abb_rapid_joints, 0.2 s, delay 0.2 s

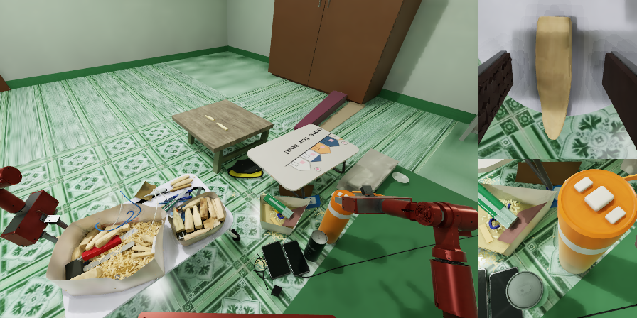R joints 120 -76 -83 -95 16 81 -7, 593 -404 151, 71 1 -71, 2 -100 1, 94. L joints -127 -49 120 -45 -63 75 94, 510 650 25, 7 -19 -98, -98 -19 -4, 52. Torso joints 200. Base. Camera 106 -1 737, 77 1 -64, 1 -100 1
T_ROB_R: MoveAbsJ [120.1,-75.8,-83.3,-94.6,16.2,81.4,-6.6], vmax, fine, tool0;
T_ROB_R: g_MoveTo 93.9;
T_ROB_L: MoveAbsJ [-127.3,-48.6,119.6,-45.1,-63.0,75.0,94.2], vmax, fine, tool0;
T_ROB_L: g_MoveTo 51.5;
Set_torso [200.0];
Set_base [0.0,0.0,0.0];

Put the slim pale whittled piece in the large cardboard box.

T_ROB_L: MoveAbsJ [-128.1,-49.5,119.7,-42.5,-62.8,74.3,95.8], vmax, fine, tool0;
T_ROB_L: g_MoveTo 50.3;
